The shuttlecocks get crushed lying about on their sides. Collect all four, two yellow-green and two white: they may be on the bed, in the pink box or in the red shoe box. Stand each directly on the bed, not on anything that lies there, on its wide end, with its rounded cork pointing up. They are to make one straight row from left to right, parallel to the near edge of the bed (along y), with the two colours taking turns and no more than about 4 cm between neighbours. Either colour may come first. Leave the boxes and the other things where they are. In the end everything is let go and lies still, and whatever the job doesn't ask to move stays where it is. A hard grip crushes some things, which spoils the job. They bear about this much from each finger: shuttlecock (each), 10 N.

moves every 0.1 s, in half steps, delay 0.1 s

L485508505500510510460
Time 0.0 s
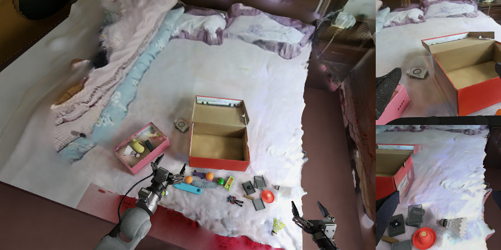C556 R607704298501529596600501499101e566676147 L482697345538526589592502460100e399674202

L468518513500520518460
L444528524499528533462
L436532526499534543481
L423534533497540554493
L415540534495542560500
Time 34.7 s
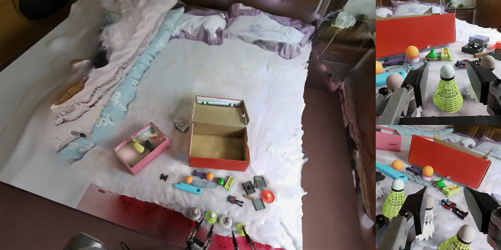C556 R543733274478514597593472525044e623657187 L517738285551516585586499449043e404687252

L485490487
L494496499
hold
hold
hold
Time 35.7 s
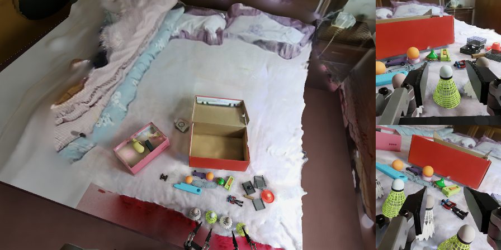C556 R543733274478514597593472525044e623657187 L515736283551516585586499449043e400685245

hold
hold
hold
hold
hold
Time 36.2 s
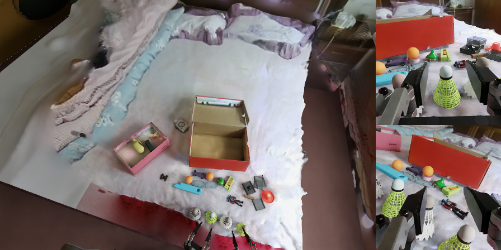C556 R543733274478514597593472525044e623657187 L515736283551516585586499449043e400685244

hold
hold
hold
hold
hold
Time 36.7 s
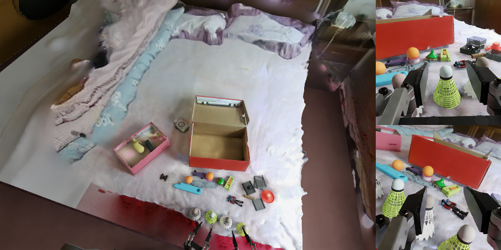C556 R543733274478514597593472525044e623657187 L515736283551516585586499449043e400685244

hold
hold
hold
hold
hold
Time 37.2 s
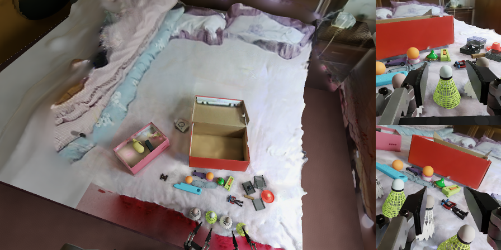C556 R543733274478514597593472525044e623657187 L515736283551516585586499449043e400685244

done
